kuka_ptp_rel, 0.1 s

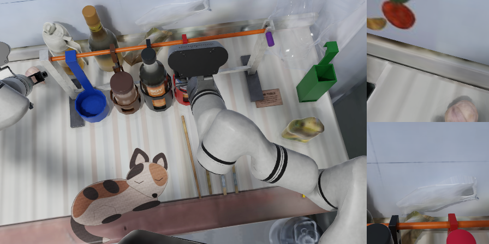R joints 85 98 -117 -89 33 85 62, 500 66 234, 74 28 -61, 35 -94 0, 51. L joints -23 -67 106 85 139 71 117, 436 510 59, 43 36 -83, 64 -77 0, 62. Camera 137 6 892, 31 7 -95, 21 -98 0

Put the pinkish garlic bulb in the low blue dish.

R: PTP_REL {A1 0.10, A2 -0.10, A3 0.12, A4 -0.25, A5 0.11, A6 0.28, A7 0.08}
R: GRIP(54.0)
L: PTP_REL {A1 -1.12, A2 -1.39, A3 0.69, A4 -4.07, A5 0.55, A6 -2.11, A7 0.88}
L: GRIP(62.8)
